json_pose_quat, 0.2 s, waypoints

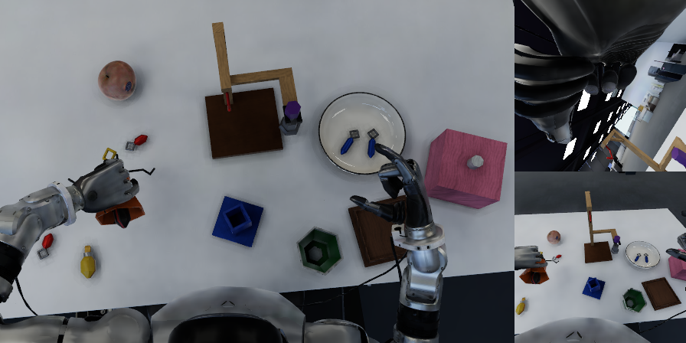R 235 -195 306, 30 95 7, -75 28 -60, 69, tips -18 -57 139, -20 -142 132, 0 -77 86, 15 -79 83, 27 -83 74. L 267 219 132, 36 22 -91, 27 -96 -12, 53, tips -5 64 136, -6 131 132, 6 81 79, 21 83 75, 35 84 71. Camera 69 -38 956, 26 0 -97, -1 -100 0
{"right": {"position": [0.235, -0.195, 0.306], "rotation": [0.697, -0.556, 0.393, 0.223], "gripper": 0.069, "thumb": [-0.018, -0.057, 0.139], "index": [-0.020, -0.142, 0.132], "middle": [0.000, -0.077, 0.086], "ring": [0.015, -0.079, 0.083], "little": [0.027, -0.083, 0.074]}, "left": {"position": [0.267, 0.219, 0.132], "rotation": [0.088, -0.969, -0.120, -0.196], "gripper": 0.053, "thumb": [-0.005, 0.064, 0.136], "index": [-0.006, 0.131, 0.132], "middle": [0.006, 0.081, 0.079], "ring": [0.021, 0.083, 0.075], "little": [0.035, 0.084, 0.071]}}

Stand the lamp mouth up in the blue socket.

{"right": {"gripper": 0.072, "index": [-0.019, -0.142, 0.132]}, "left": {"position": [0.253, 0.149, 0.144], "rotation": [-0.013, -0.973, -0.229, -0.030], "gripper": 0.043, "thumb": [-0.005, 0.063, 0.136]}}
